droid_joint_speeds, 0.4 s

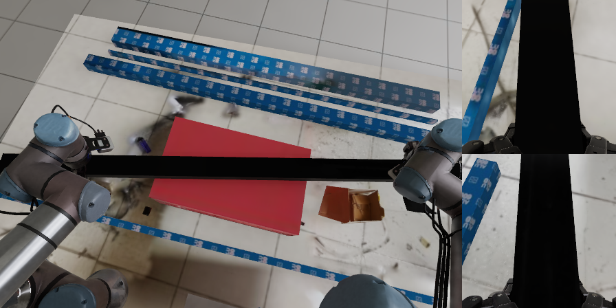R joints 66 -66 92 -127 -104 -130, 643 -536 160, 7 -30 -95, -97 -26 1, 68. L joints 83 -101 126 -108 -73 67, 364 487 164, -8 30 -95, 97 26 0, 68. Camera 277 -36 938, 32 9 -94, 28 -96 0

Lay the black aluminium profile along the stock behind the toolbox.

[0.00, -0.01, -0.01, 0.02, 0.00, 0.00, 0.68, 0.00, -0.01, -0.02, 0.03, 0.00, 0.00, 0.68]
